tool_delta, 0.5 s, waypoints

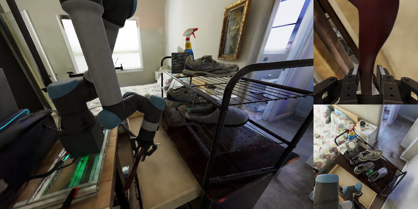R -105 445 365, -34 91 -24, 93 30 -19, 25. Camera 442, -2 43 90, 100 5 0

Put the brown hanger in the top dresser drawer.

R541571509495503501475
